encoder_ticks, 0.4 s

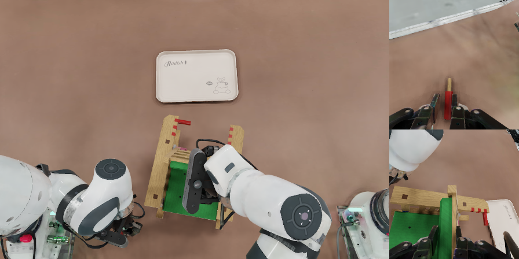R joints 12 -44 76 -145 43 159 -27, 95 23 294, 41 47 -78, 91 -16 38, 26. L joints -90 4 -2 -166 -57 153 161, -48 260 16, -38 12 -92, 31 95 0, 18. Camera -82 7 1034, 35 2 -94, -1 -100 -2
2183,1546,2907,403,2534,3854,1741,26,1028,2095,2020,160,1403,3788,3878,18

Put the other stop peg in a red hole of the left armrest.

2183,1546,2907,403,2534,3854,1741,0,1028,2093,2020,156,1403,3788,3877,18
